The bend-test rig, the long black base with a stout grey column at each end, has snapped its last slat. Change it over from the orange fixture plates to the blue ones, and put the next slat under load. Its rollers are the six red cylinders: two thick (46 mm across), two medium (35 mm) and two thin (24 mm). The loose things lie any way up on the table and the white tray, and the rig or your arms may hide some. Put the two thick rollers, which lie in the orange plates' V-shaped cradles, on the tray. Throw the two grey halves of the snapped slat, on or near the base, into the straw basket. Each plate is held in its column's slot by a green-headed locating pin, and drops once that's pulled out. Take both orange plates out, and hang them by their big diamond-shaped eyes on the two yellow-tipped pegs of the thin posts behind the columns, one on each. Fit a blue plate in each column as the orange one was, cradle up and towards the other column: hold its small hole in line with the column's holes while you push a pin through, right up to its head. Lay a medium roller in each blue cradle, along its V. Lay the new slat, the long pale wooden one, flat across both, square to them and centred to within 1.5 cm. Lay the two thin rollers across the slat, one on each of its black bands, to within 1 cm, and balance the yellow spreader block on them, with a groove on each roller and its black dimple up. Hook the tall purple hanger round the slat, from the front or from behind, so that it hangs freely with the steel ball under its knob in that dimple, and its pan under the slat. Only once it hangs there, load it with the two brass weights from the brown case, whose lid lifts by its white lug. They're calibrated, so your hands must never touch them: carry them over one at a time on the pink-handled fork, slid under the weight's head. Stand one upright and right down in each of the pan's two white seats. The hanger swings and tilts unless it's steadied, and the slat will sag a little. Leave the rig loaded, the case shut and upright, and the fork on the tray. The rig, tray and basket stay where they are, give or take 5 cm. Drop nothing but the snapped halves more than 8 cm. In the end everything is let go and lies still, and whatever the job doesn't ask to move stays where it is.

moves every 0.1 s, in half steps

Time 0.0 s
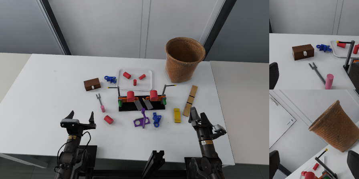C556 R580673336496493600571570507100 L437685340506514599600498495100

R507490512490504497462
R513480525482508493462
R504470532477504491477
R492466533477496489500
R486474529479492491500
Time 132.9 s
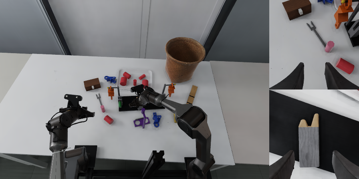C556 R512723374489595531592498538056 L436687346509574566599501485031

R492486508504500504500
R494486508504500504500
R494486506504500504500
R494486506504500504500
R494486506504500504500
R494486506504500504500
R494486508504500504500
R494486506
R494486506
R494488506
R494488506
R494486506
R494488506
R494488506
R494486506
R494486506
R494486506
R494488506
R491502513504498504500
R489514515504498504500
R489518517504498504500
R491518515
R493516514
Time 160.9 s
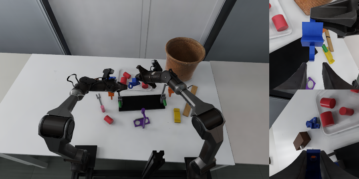C556 R508682395441564549559576472020 L492681375581551530558436450024

L521516523
L517514525
L515512523
L513510523
L507508522
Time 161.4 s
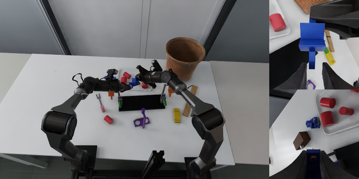C556 R508682395441564549559576472020 L496684377581551529558436449024

L507508520
L509508520504498502500
L509508520
L505506520
L501504518
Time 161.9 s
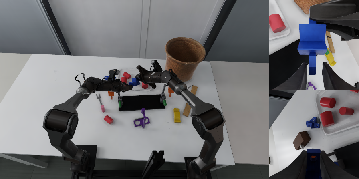C556 R508682395441564549559576472020 L498685378581551529558437449024

L499502516502498502476
L499500516502498502476
L499500514502498500490
L501498512502498500493
L499498512502498500493
L501500512502498500493
L501500512
L499498512
L501498512
L501500512
L501500512
L501498512
L501498512
L499500512
L501500512
L501500512
L499498512
L499498512
L501498512
L501498512
L499500512
L499500512
L501498512
L501498512
L501498512
L499500512
L499498512
L501498510
L499500510
L499500510
L499498510
R500500500500500500522 L499500510
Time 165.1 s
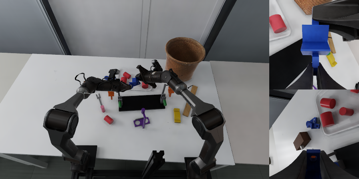C556 R508682395441564549559576472022 L498685378581551529559437449007

R500500500500500500522 L499500510
R500500500500500500517 L499498510
L499498510
L499498510
L499498510
L498498508
L498498508
L498500508
L498500508
L498500508
L498498508
L498498506
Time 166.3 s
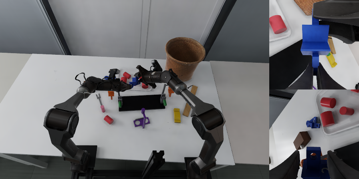C556 R508682395441564549559576472041 L498685379581551530559437449007

L498500506
L498500504
L498500504
L498500504
L498500504
L498500504
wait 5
R515486489
R529470476
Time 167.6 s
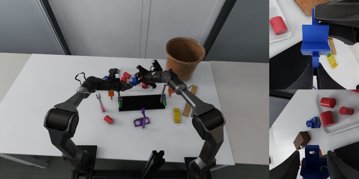C556 R508681394441564549559576472041 L498685380580551530559437449007

R552472463500496494500 L506504500504506504493
R570480456501490490500 L512508501506510506493
R570492458503488488500 L514510499508512508493
R570508458503484488500 L520516497511516511493
R570516456503480488500 L524520497513520515493
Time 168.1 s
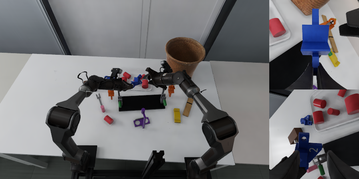C556 R522678386442567547565573477041 L501686380581552528557442442007

R570520456501478488500 L526522497515522515493
R570528456501478488495 L526522497515524517493
R568534456501478488495 L526522499515524517493
R564536456501478490495 L526522499515524517493
R560546459502478492495 L526522497515524517493
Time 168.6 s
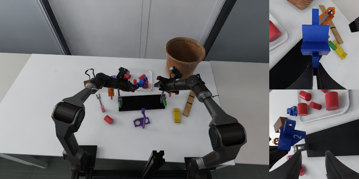C556 R537685378441571539573567488034 L506690381579558521552454428007

R556552461502480492495 L528524496517524517493
R550556465502482494500 L528522496517524515493
R546560469502482494500 L528524496517526517493
R543564472504484494500 L528526498517526519493
R533556476502486496500 L524522499515522517493
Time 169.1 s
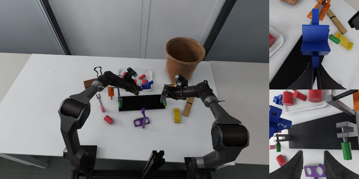C556 R547696372441573534577563498031 L513695381575564514543468415008

R529562480500488496500 L528524496517526517493
R531568482500490496500 L532528498519530521493
R529566484500492496500 L538530498521534523493
R525562489502494496500 L538532496521534523493
R520548493 L534530494521532523493
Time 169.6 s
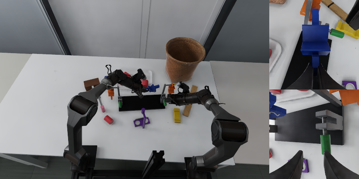C556 R553708369441575530579561504031 L521700382569572509527486405008

R516540495502496498500 L532528494519532521493
R510526497 L528526494517528519493
R506516498 L524524495515526517493
R504510498 L518524495511518513493
R502508498 L514524495507514512493
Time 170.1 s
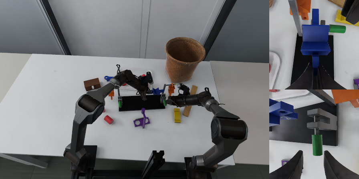C556 R554711368441575531580560507031 L527705381563578506511499401008

R502508498 L510522495504508508493
R502508498 L508518496502506508493
R502508498 L504512496502504506493
R502508498 L502512498
R502506498 L502512500
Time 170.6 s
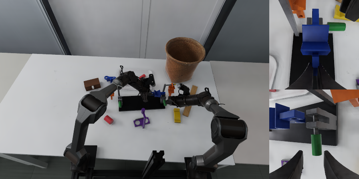C556 R554711368441575530579561506031 L529708381561579505507501400008

R500504498 L504516502
L504512502
L502506502
hold
hold
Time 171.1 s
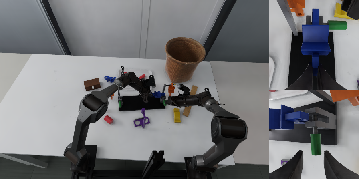C556 R554712368441575530579561506031 L529710381560580505507500400008

hold
hold
R494512502506500500500 L500504502
R488524507514500501500 L502510504
R481534511514500501500 L502510504
R475536515512500501500 L500508502
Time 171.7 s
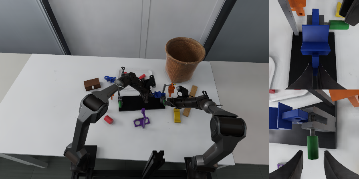C556 R553716369441573535579561508031 L530711381560580505507501400008

R475530517506500500500
R479522515
R486512509
R492502504
R496498504502498500495 L500504500
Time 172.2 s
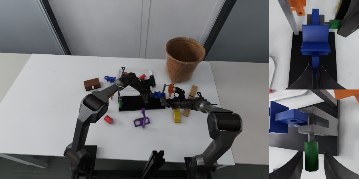C556 R550720371441572536579560509030 L530712381560580505507501400007

R496496502502498500495 L500508500
R496496502502498500495 L500512500
R496496502502498500495 L500516498
R496496502502498500495 L500516496
R496496502502498502495 L500512496
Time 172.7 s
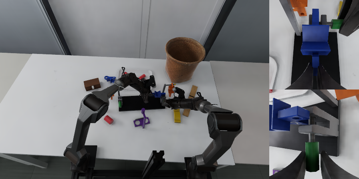C556 R550720371441572536579560510020 L530712382560580507507503400007

R498496502502500502495 L500512494
R498496502500500500495 L498512494
R498498502500500500495 L498512494
R500498502500500500495 L500512494
R500498502500500500495 L498512494
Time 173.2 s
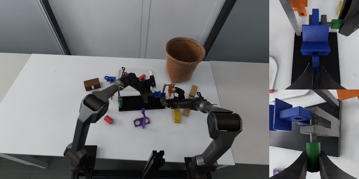C556 R549720371441572536579560510017 L530712382560580507507503400007

R500498502500500500508 L498512494
R500496494496500500500 L498512494
R501496486494500500500 L500512494
R501496482492500500500 L500512494
R501496480492500498500 L498512494
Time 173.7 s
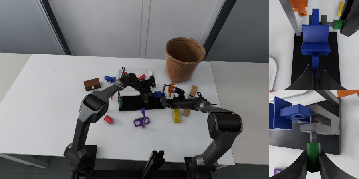C556 R549720370441573535579561508017 L530712382560579507507503400007

R501496478490500499500 L498512494
R501496476490498499500 L498512494
R501496478492498500500 L498512494
R501496484494498500500 L498512494
R501498488 L498510494
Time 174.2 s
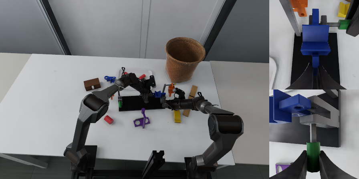C556 R550719367441574532579560506017 L530712382561579507508503400007

R499498490 L498510494
R499496490 L498510496
R499496490 L498508496
R500498492 L498510494
R500498492 L498510496
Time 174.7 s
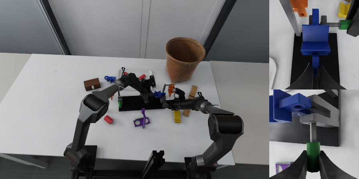C556 R550719367441575531580560506017 L530712382561579507508502400007

R500498492 L498510496
R500498492 L498510496
R500498492 L498510496
R500498492 L496510496
R500498492 L498508496
R500498492 L498508496
R500498494 L498508496
L498508496
L498508496
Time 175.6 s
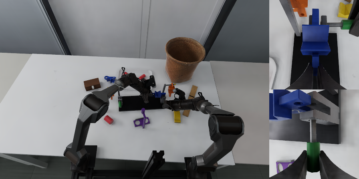C556 R550719366441575530579561505017 L530712382561579507508502400007

L498508496
L498508496
L498506496
L498506496
L498506496
L498506496
L498506498
L498506496
L498506496
L498506492
L499506486
L499506486
L499506488
L499506490
L497506490
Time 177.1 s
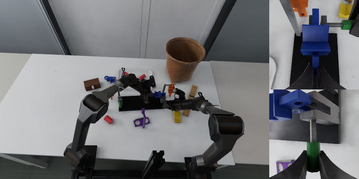C556 R550719366441575530579561505017 L530712382561579508509503400007

L498506492
L500506492
L500506492
L500504492
L498504492
L500504492
L498506492
L500506492
L500506492
L498504492
L498504492
L500506492
L500504492
L500504492
L498506492
L500504492
L500504492
L498504492
L500504492
L500506492
L500504492
L499504486
L499506482
L499506482
L499506484
L499504484496506502493
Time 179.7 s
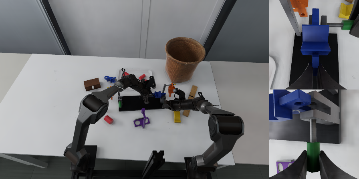C556 R550719366441575530579561505017 L530712381561579509510504401007

L499504484496506502493
L499506484496506502493
L499504484496506502493
L499504484496506502493
L499504484496506502493
L499504484496506502493
L499504486496506502493
L499504486496506502493
L499504488498506502493
L499504488
L499504490
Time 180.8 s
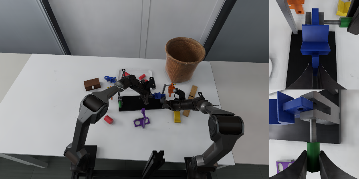C556 R550719366441575530579561505017 L530714380560580507509502400007

L500496494
L504490494
L506486496
L506486496
L508490496
L512496497
L512496497
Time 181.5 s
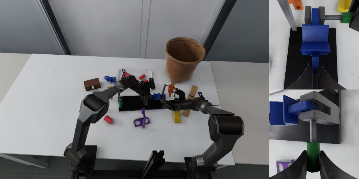C556 R550719366441575530579561505017 L529716380559580506509501400007

L514496497
L518494499504504496493
L518490499504504496493
L516484497504504496493
L516478497504502494493
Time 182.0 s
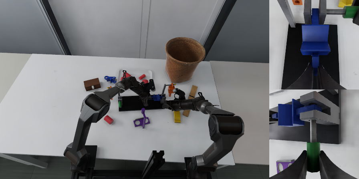C556 R550719366441575530579561505017 L529719380558581505509500400007

L518474497504502494493
L516476497504502494493
L516476499504502494493
L516476499504502494493
L516476497504502494493
L516476497504504494493
L516474499504502494493
L516474499504502494493
L516476497504502494493
L516476497504502494493
L516474497504502494493
L516476497504502494493
L516476497504502494493
L516476497504502494493
L516476497504502494493
L516474497504502494493
L516476497504502494493
L514478497504502496493
L514478497504502496493
L514478497504502496493
L514478497504502496493
L514478497504502496493
L514478497504502496493
L514478497502502496493
L512480497
L510480497
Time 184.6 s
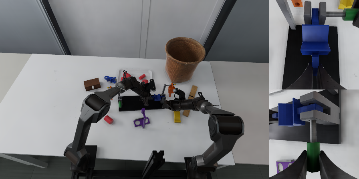C556 R550719366441575530579561505017 L530719380559581506509501400007

L508482498
L508482498
R500500502 L508482498
R502500504504500500500 L508482498
R502500506 L508482498
R502500506506500500500 L508482498
R502500508506500502500 L508482498
R503500510506500502500 L506484498
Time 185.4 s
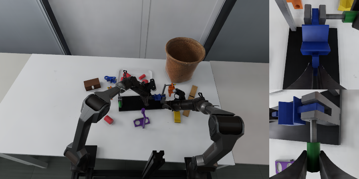C556 R550719366440574531579560509017 L531718380559580506508501400007

R503500512506502502500 L504488498
R503498512506502502500 L502494498
R503498518506502502500 L502496498
R503498522
R502496528
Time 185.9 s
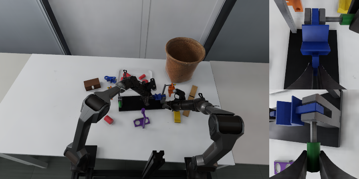C556 R550719367440573532579560511018 L531717380559580506508502400007

R502494532
R504490536504506500500
R506488538506508500500
R506488542506508500500
R505490546506506500500
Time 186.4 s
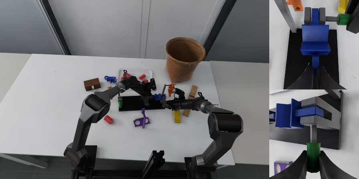C556 R550720368439573531579561511017 L531717380559580506508502400007

R505486548506508500500
R507486546508508500500
R504490536504506500500
R504494534
R504494530
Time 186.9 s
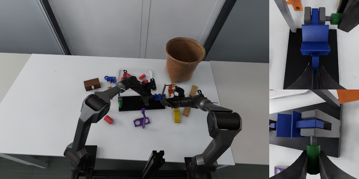C556 R550719371439573532579561511017 L531717380559580506508501400007

R504494530504506500500
R504494530504506500500
R504494528504506500500
R506494528506506500500
R506494528506506500500
R506494528506504500500
R506494528506506500500
R504494528506506500500
R506494528506506498500
R506494528506506498500
R506494528506506500500
R505494522504506500500
R507496516504504500500
R507498512504504500500
R506498508504504500500
